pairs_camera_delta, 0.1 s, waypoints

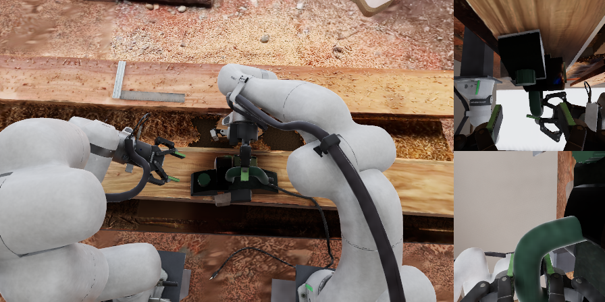R 55 81 1002, -4 99 -15, 4 15 99, 32. L -148 55 1025, 82 34 46, 18 -91 37, 71. Camera 1112, 1 -35 -94

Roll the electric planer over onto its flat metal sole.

R: position x=-2 y=+9 z=+4 rotation rx=+2.9 ry=-0.7 rz=+0.0 grip=-31 | L: position x=+9 y=+14 z=+2 rotation rx=+1.4 ry=-2.1 rz=+1.0 grip=-1
